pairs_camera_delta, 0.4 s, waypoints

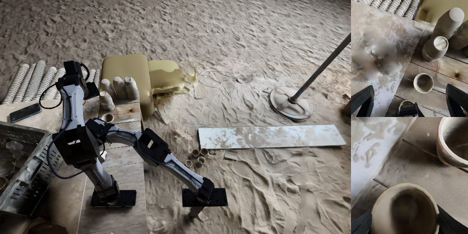R -398 105 1030, -37 9 92, 79 -50 36, 58. L -438 -101 895, -31 8 95, 86 -41 31, 85. Camera 1427, 2 -57 -82

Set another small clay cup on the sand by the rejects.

R: position x=+14 y=-26 z=-32 rotation rx=-0.4 ry=+0.4 rz=+0.3 grip=-3 | L: position x=+0 y=+0 z=+0 rotation rx=+0.1 ry=+0.1 rz=+0.1 grip=+1
